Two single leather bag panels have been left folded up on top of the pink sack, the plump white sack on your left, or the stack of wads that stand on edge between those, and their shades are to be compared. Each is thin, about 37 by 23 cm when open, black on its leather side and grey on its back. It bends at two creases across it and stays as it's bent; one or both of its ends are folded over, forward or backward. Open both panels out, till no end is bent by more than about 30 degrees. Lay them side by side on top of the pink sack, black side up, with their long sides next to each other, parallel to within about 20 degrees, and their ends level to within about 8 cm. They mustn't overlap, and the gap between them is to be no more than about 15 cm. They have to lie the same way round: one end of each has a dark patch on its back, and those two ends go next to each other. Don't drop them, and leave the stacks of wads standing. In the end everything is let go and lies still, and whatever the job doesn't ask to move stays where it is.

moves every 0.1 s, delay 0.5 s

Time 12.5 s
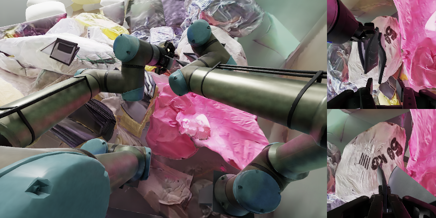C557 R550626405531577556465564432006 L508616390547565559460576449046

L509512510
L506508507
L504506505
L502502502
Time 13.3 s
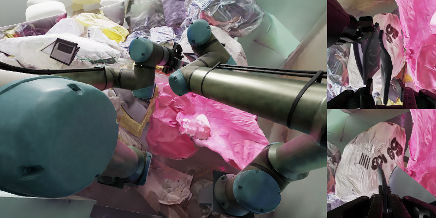C557 R550626405531577557465564432006 L516623398547565560457576451046

L500500500500500500460
L500500500500500500460
L500500500500500500460
L500500500500500500470
L500500500500500500485
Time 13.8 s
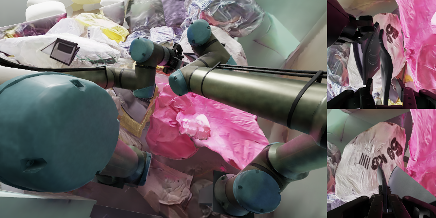C557 R550626405531577557465564432006 L516624398547565560457576451046

hold
hold
hold
hold
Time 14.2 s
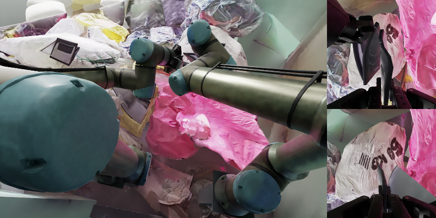C557 R550626405531577557465564432006 L516624398547565560457576451010

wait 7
R500499500499499499494 L498501499500499499496
R501497501498499498494 L496502498499499499496
R501493503496496496494 L490506494496497497496
R502489505495494495494 L484510491493495496496
R502485507492490493494 L477514485489492494497
R503482508490488492494 L473515483487490493497
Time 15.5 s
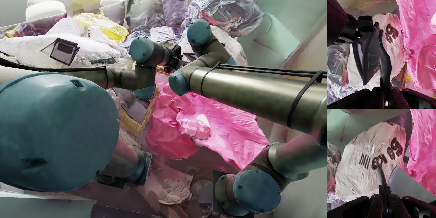C557 R550626406531577557465564432006 L516624398547565560457576451004

R503481509488486491494 L468516480485489493497
R504481509488485491494 L467516479485488493497
R503483509488484491494 L467513478484487494497
R503484508488483491494 L468511479485486495497
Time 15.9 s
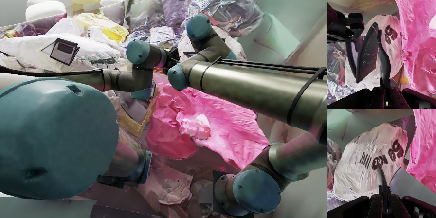C557 R550623407531578554473562427006 L513626396548566558462575446003

R501487507488483492494 L469508479485485496497
R501488505489483493494 L469507479486485497497
R500491504489483493494 L471503479486484497497
R499493502489482493494 L472502480486484498497
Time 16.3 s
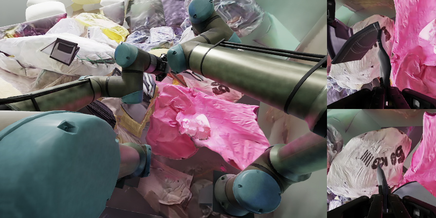C557 R551616410531582549493553415007 L502631388547572552477566429003

R497495501489481494494 L474499480487483499497
R497496499490481494494 L475496481488482500497
R494498498491482495494 L479494482489482500497
R493499497492483495493 L482493483490483499497
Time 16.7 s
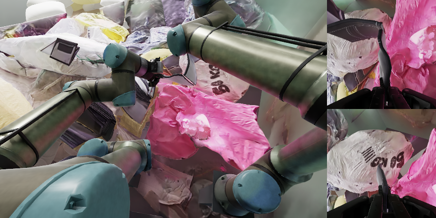C557 R551611412530585543517540410007 L492633380542578546495553415003

R493501497494486497493 L486493487493487500497
R494501496495488497494 L490494490495489500496
R496501497497493498494 L494496495497493500496
R497500498498495499494 L496498496498496500496
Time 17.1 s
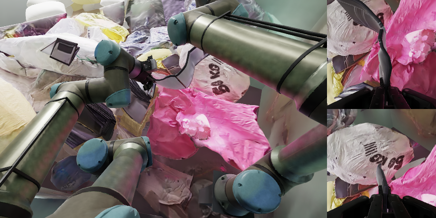C557 R550609413527588539541526413007 L483633373534584541515538409004

L498499499
hold
hold
hold
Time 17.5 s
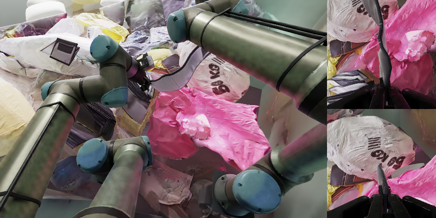C557 R548609412525590537557517419007 L478631368528588539530530410004

L499500500500499500537
L499500500500499500537
L500500500500500500536
L500501499500500500524
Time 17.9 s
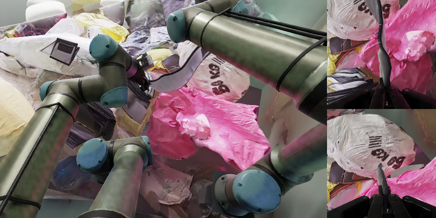C557 R548609411524590536559516421006 L478630367528588538532529410003

L500501499500500500512
hold
hold
hold
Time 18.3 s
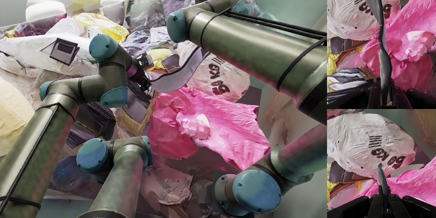C557 R548609411524590536559516421006 L478630368527588539533529410022

hold
hold
hold
hold
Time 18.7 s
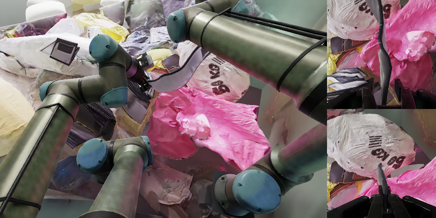C557 R548609411524590536559516421006 L478630367527588539533530410040

hold
L502500501
L503500502
L513499506500500499500
L522497510501501498500
L534496515501501496500
L538496517501501495500
L541496518501500495500
L540495517502500495500
L541495517503500494500
L541495518503501493500
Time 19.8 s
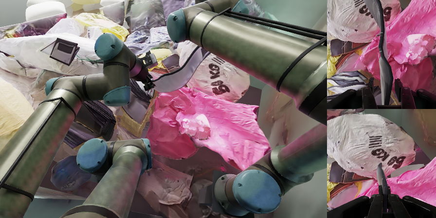C557 R548609411524590536559516421006 L483630370529587539533529410040

L539494516503501491500
L536493514503501490500
L525494509503501492500
L516497505502501495500
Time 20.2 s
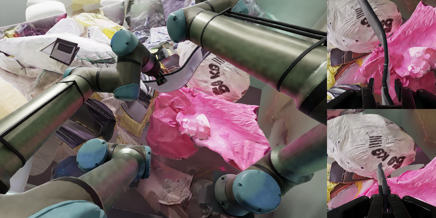C557 R548609411524590536559516421006 L498628376535584541535529411040

L506498502
L503500500
hold
hold
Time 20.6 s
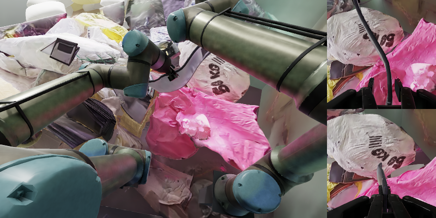C557 R548609411524590536559516421006 L511626382544578544537529412040

L501500500500500500460
L501500500500500500460
L501500500500500500462
L500500500500500500476
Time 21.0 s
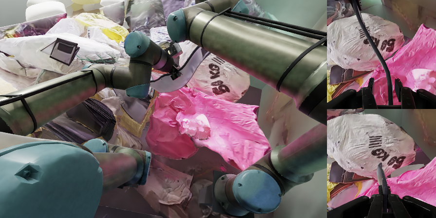C557 R548609411524590536559516421006 L513626383547576545538529412040

L500500500500500500491
L500499501500500500495
L500499501500500500495
L500499501500500500495
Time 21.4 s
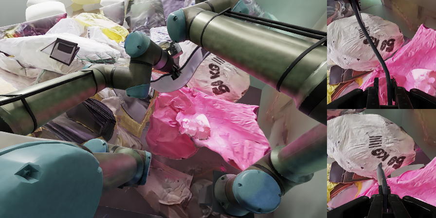C557 R548609411524590536559516421006 L514626383547576545538529412016

hold
hold
hold
hold
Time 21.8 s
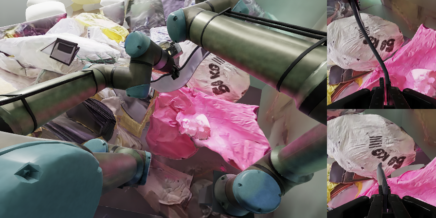C557 R548609412524590537559516421006 L514626383547576545538529412005

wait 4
R500501499500500500532
R500501499500500500532
R500501499500500500532
R500501500500500500520
R500501500500500500508
hold
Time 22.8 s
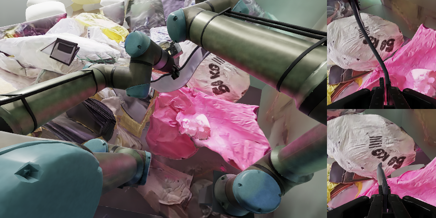C557 R548609412524590537559516421006 L514626383547576545538528412005

hold
hold
hold
hold
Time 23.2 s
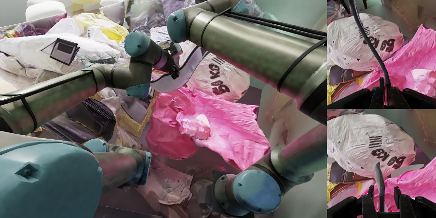C557 R548609411524590537559516421038 L514626383547576545538529412005

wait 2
R500499499
R499497499
R497490496
R495482494
R492471490500501500500
R491466488501502501500
R489465488502508504500 L501507501497498502495
R489468490503513507500 L502513502495496503495
R488473494503522511500 L504528503489490507495
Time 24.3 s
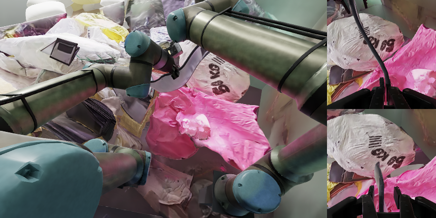C557 R547607410524590536559516421038 L514626383547576545538529412005

R489477497504527514500 L506537503486486509495
R488481499504533517500 L509550503483481515495
R489483499504535517500 L510556501483478519495
R489484499503536517500 L512559498488477524495
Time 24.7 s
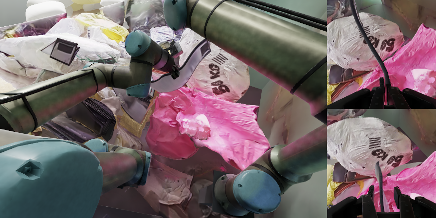C557 R544596406524590536554518418038 L514627384545577544539528412005

R489484499503536517500 L513558496492477526495
R489484499502536516500 L517554494500479527495
R490484498502536516500 L519550493505480528495
R492486498501532513500 L525544491513484528495
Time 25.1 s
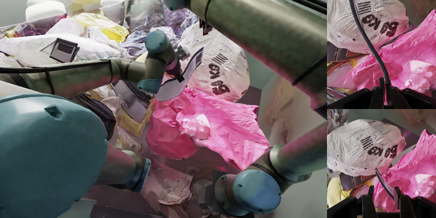C557 R539588405519593532518529406038 L516641385526590536552518416005

R493488497501527511500 L529539490517488527495
R495491498500518507500 L535534488521493522495
R497494499500512505500 L537531487523497519495
R499497500500505502500 L533530489520500513495
